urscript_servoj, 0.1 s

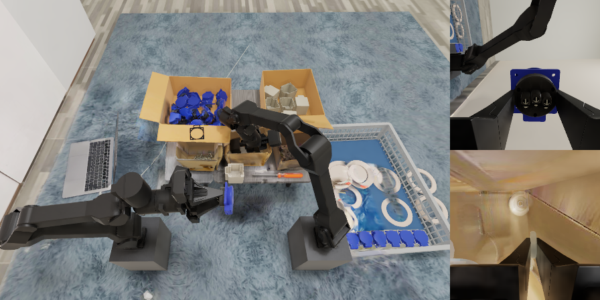R joints 41 125 96 -73 22 44, 320 -120 33, 11 -41 -91, -3 -91 41, 3. L joints -80 29 23 12 8 -91, 23 30 285, 4 -100 8, 0 8 100, 38. Camera -197 15 822, 55 0 -84, 0 -100 0
servoj([0.7117, 2.1757, 1.6690, -1.2705, 0.3895, 0.7604]) # right
rq_move(246) # right
servoj([-1.4027, 0.5143, 0.3968, 0.2024, 0.1352, -1.5845]) # left
rq_move(141) # left

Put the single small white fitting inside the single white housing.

servoj([0.7022, 2.1509, 1.6537, -1.2642, 0.3681, 0.7452]) # right
rq_move(255) # right
rq_move(164) # left
